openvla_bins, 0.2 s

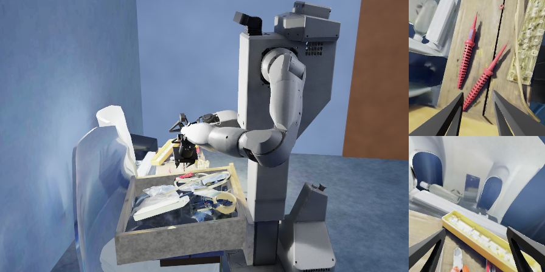R -166 0 2168, -93 35 3, -20 -60 78, 89. L -101 131 1834, -23 66 72, 96 1 29, 42. Camera 879, 0 -94 -34

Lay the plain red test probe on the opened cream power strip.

128 128 128 128 128 128 253 128 135 135 121 154 132 121
